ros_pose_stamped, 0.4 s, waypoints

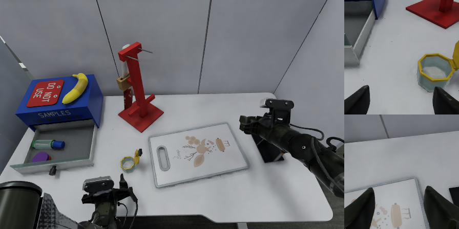R 358 -251 216, 81 19 -56, 10 -98 -19, 48. L 220 207 66, 85 19 -49, 18 -98 -5, 65. Camera -11 -10 699, 63 2 -78, 1 -100 -2
right_pose: {position: {x: 0.3581, y: -0.2505, z: 0.2157}, orientation: {x: -0.883, y: 0.001, z: -0.457, w: 0.107}}
right_gripper: {position: 0.0483}
left_pose: {position: {x: 0.2205, y: 0.2069, z: 0.0662}, orientation: {x: -0.860, y: -0.066, z: -0.502, w: 0.070}}
left_gripper: {position: 0.0655}

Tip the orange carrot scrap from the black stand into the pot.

right_pose: {position: {x: 0.3730, y: -0.3067, z: 0.2040}, orientation: {x: -0.928, y: -0.007, z: -0.367, w: 0.069}}
right_gripper: {position: 0.0478}
left_pose: {position: {x: 0.2403, y: 0.1598, z: 0.0522}, orientation: {x: -0.857, y: -0.098, z: -0.503, w: 0.060}}
